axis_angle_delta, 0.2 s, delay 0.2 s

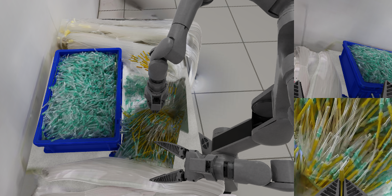R 430 82 120, 0 0 -100, 98 20 0, 3. L 369 368 253, 94 0 -35, 11 -94 31, 119. Camera 328 649 1068, 14 -55 -83, -97 -25 0

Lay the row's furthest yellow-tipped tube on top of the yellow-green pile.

right position: -1.9 5.2 -0.3; rotation: 0.00 0.01 -1.00 2.3; gripper: 0.0
left rotation: -0.67 -0.38 0.64 0.1
